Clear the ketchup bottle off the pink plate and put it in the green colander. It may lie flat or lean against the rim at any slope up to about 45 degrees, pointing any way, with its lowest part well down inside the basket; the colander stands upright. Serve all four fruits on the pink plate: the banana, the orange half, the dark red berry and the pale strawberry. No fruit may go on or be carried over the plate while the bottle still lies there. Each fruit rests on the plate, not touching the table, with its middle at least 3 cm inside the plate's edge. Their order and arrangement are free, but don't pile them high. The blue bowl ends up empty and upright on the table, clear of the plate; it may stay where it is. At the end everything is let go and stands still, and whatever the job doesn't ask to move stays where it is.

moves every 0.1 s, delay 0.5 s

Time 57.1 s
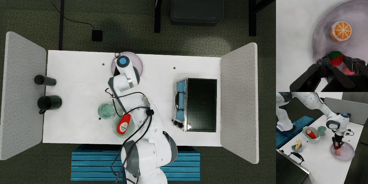C587 R491762291500600499520501598036e519622196

R499501500500500500525
R499501500500500500525
R499501500500500500525
R500500500500500500520
R500500501500501500506
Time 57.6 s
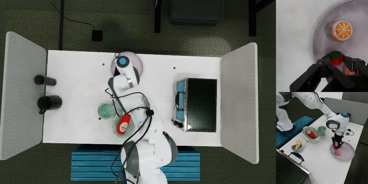C587 R491762291500600499520501598036e519622196

hold
hold
hold
hold
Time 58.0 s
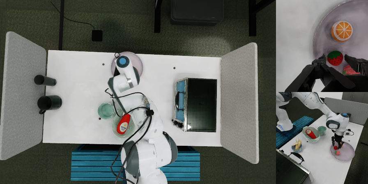C587 R491762291500600499520501598061e519622196

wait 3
R499486501
R499471501
R503452491500504500500
R506438481499509501500
R517442455497520502500
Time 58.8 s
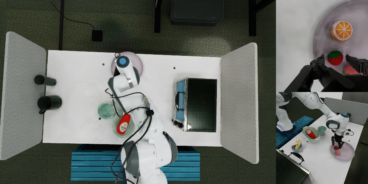C587 R491762291500600499520501598060e519621196

R528451432495529502500
R537466414493536501507
R541476405492539500507
R540481404493541500510
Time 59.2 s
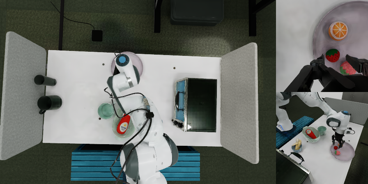C587 R492752292501600499524500597060e519615192

R538482407494541499500
R537482410495541498506
R538481413495541496500
R539480414495541495506
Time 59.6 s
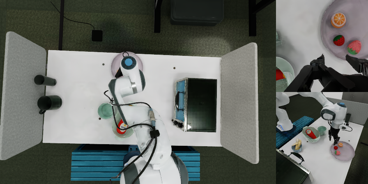C587 R501739273498600493555507583067e521600181

R540480416495541494500
R540480416494541493506
R540479415493540492500
R537480418493539492506
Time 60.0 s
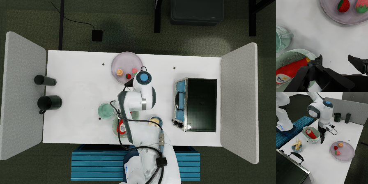C587 R513735246495599484585513551073e521587165

R535480421493537492500
R528484437495530493500
R521487452497523494500
R511491473499513496500
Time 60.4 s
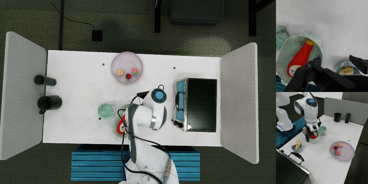C587 R525730221493597478599510509079e516579149

R504494487500506498500
R501496496
R500498500
R501498501
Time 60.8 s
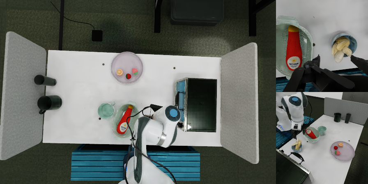C587 R535725200491596473597502474082e511575137

R501498501
R501498501
R501498501
hold
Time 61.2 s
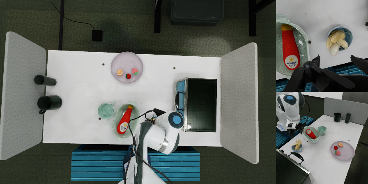C587 R536724197491596473595500469082e509574133

hold
hold
hold
hold
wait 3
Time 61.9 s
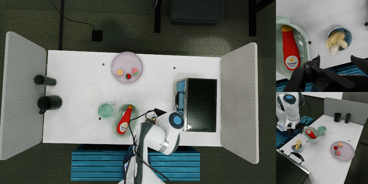C587 R536724197492596474595500468082e509574132

hold
R503514498500500500489
R505528495500500500489
R504539493500500500483
R502546491500500500493
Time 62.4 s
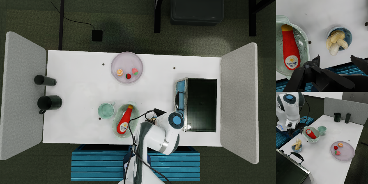C587 R536724197492596474595500469082e508574132

R500543491499499501494
R500537491
R502526495499499500493
R504517499499498499493
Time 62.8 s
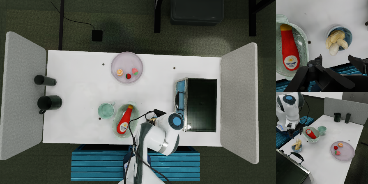C587 R536727195492596474595500468071e509574133

R506511502499498499493
R506509503
R506508503
R506508503
